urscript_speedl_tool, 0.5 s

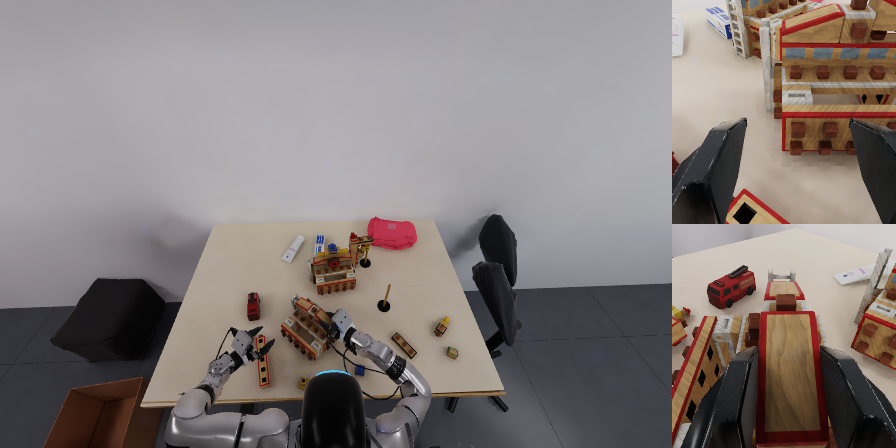R -34 857 392, -76 23 61, 62 0 78, 31. L -223 873 341, 61 26 75, 77 0 -63, 58. Camera 1004, 0 72 70, 100 -1 0

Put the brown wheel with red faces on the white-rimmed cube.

speedl(in_tool([-0.019, 0.000, 0.004, 0.00, -0.03, 0.01]), a=5) # right
rq_move(255) # right
speedl(in_tool([0.000, 0.000, 0.000, 0.00, 0.00, 0.00]), a=5) # left
rq_move(71) # left
